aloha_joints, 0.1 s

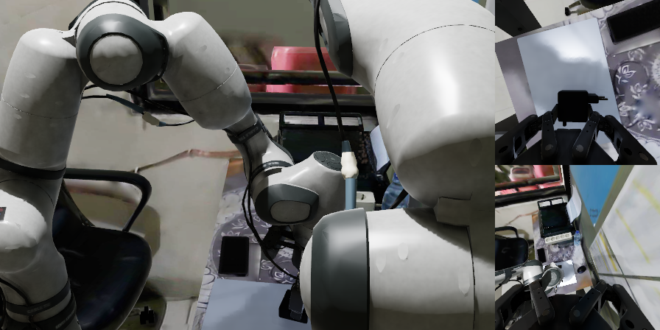R joints 9 -64 4 -138 -3 100 12, 294 -245 556, 46 -2 -89, -1 -100 2, 89. L joints -60 20 3 -131 5 146 -151, 279 -112 52, 1 12 -99, 100 -3 0, 65. Camera -582 -302 828, 84 30 -45, 34 -94 0
[-1.044, 0.349, 0.047, -2.293, 0.093, 2.540, -2.638, 0.72, 0.164, -1.116, 0.072, -2.401, -0.047, 1.750, 0.201, 0.99]

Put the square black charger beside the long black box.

[-0.997, 0.388, 0.049, -2.216, 0.143, 2.506, -2.412, 0.28, 0.164, -1.116, 0.072, -2.401, -0.047, 1.750, 0.201, 1.00]
